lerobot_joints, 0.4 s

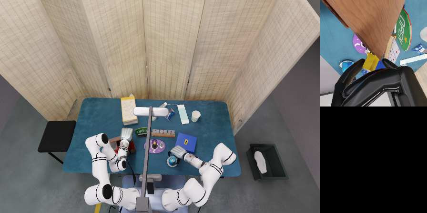R joints 51 -67 -13 -108 -76 53 -11, 289 -157 82, -43 45 -78, 77 64 -5, 71, tips -28 90 128, -41 145 140, -43 79 93, -54 79 74, -68 84 61. L joints -84 -79 5 -124 2 98 35, 422 155 190, 14 -51 -85, 98 -4 19, 27, tips 30 95 118, 53 120 135, 49 78 87, 63 78 74, 72 83 55. Camera -123 -33 1402, 56 -2 -83, 0 -100 2
{"right_j1.pos": 50.7, "right_j2.pos": -66.6, "right_j3.pos": -13.4, "right_j4.pos": -107.8, "right_j5.pos": -76.2, "right_j6.pos": 52.5, "right_j7.pos": -11.4, "right_grip.pos": 70, "right_thumb_x.pos": -28.2, "right_thumb_y.pos": 89.5, "right_thumb_z.pos": 127.9, "right_index_x.pos": -40.5, "right_index_y.pos": 145.4, "right_index_z.pos": 140.1, "right_middle_x.pos": -42.9, "right_middle_y.pos": 79.4, "right_middle_z.pos": 92.6, "right_ring_x.pos": -54.4, "right_ring_y.pos": 79.1, "right_ring_z.pos": 74.4, "right_little_x.pos": -68.3, "right_little_y.pos": 84.1, "right_little_z.pos": 61.3, "left_j1.pos": -84.2, "left_j2.pos": -79.5, "left_j3.pos": 5.2, "left_j4.pos": -124.4, "left_j5.pos": 1.9, "left_j6.pos": 97.9, "left_j7.pos": 34.7, "left_grip.pos": 27, "left_thumb_x.pos": 30.4, "left_thumb_y.pos": 94.8, "left_thumb_z.pos": 117.7, "left_index_x.pos": 53.3, "left_index_y.pos": 120.0, "left_index_z.pos": 134.8, "left_middle_x.pos": 49.4, "left_middle_y.pos": 78.0, "left_middle_z.pos": 86.6, "left_ring_x.pos": 63.1, "left_ring_y.pos": 78.0, "left_ring_z.pos": 73.7, "left_little_x.pos": 72.1, "left_little_y.pos": 83.5, "left_little_z.pos": 54.6}

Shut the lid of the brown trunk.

{"right_j1.pos": 50.7, "right_j2.pos": -66.6, "right_j3.pos": -13.4, "right_j4.pos": -107.8, "right_j5.pos": -76.3, "right_j6.pos": 52.5, "right_j7.pos": -11.4, "right_grip.pos": 77, "right_thumb_x.pos": -28.0, "right_thumb_y.pos": 90.3, "right_thumb_z.pos": 127.2, "right_index_x.pos": -40.5, "right_index_y.pos": 145.2, "right_index_z.pos": 140.1, "right_middle_x.pos": -42.8, "right_middle_y.pos": 79.4, "right_middle_z.pos": 92.5, "right_ring_x.pos": -54.3, "right_ring_y.pos": 79.1, "right_ring_z.pos": 74.3, "right_little_x.pos": -68.3, "right_little_y.pos": 84.1, "right_little_z.pos": 61.3, "left_j1.pos": -71.6, "left_j2.pos": -95.6, "left_j3.pos": 25.8, "left_j4.pos": -110.3, "left_j5.pos": 33.4, "left_j6.pos": 109.6, "left_j7.pos": 27.2, "left_grip.pos": 46, "left_thumb_x.pos": 31.8, "left_thumb_y.pos": 92.1, "left_thumb_z.pos": 120.7, "left_index_x.pos": 53.4, "left_index_y.pos": 124.4, "left_index_z.pos": 136.0, "left_middle_x.pos": 49.4, "left_middle_y.pos": 78.0, "left_middle_z.pos": 86.6, "left_ring_x.pos": 63.1, "left_ring_y.pos": 78.0, "left_ring_z.pos": 73.6, "left_little_x.pos": 72.1, "left_little_y.pos": 83.5, "left_little_z.pos": 54.6}
